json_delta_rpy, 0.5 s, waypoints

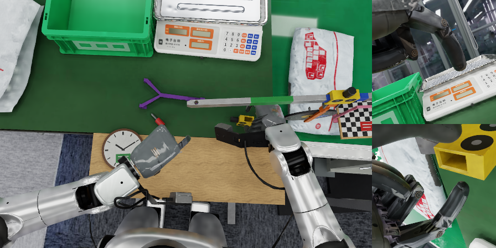R 418 -184 60, 1 -1 -100, 100 -6 1, 39, tips 70 131 112, 68 149 132, 26 100 80, 22 99 84, 8 124 87. L 305 10 163, 54 -28 -79, -52 63 -58, 68, tips 47 -113 134, 25 -157 151, -11 -109 87, -17 -112 85, -26 -133 88. Camera 209 -22 908, 20 2 -98, 9 -100 0

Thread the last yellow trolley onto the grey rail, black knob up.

{"right": {"position": {"x": 0.5, "y": -1.2, "z": -14.0}, "rotation": {"roll": -0.2, "pitch": 0.0, "yaw": 0.2}, "grip": 0.42, "thumb": {"thumb_x": -0.1, "thumb_y": 0.1, "thumb_z": -0.1}, "index": {"index_x": 0.0, "index_y": -0.2, "index_z": 0.0}, "ring": {"ring_x": 0.0, "ring_y": 0.0, "ring_z": 0.1}}, "left": {"position": {"x": 0.0, "y": 0.2, "z": 0.0}, "rotation": {"roll": 0.0, "pitch": 0.0, "yaw": 0.1}, "grip": 0.66, "thumb": {"thumb_x": -0.1, "thumb_y": -0.4, "thumb_z": -0.3}, "index": {"index_x": 0.0, "index_y": 0.3, "index_z": 0.0}}}
